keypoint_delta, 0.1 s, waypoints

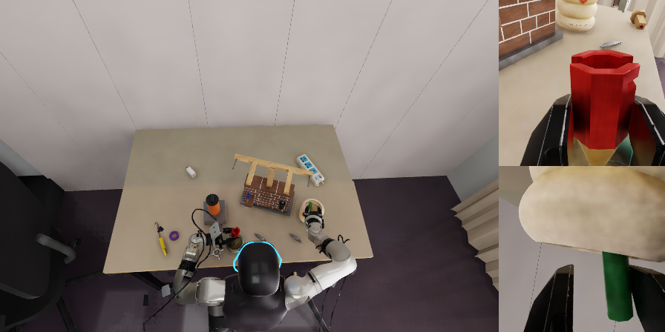R 313 1074 499, 19 45 88, -98 15 13, 38. L -31 1098 382, 95 18 26, 28 -14 -95, 34. Camera 1189, 2 83 56, 100 -3 0

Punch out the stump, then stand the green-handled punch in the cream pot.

R498492490505501498496502499 L500500500490505533510495468
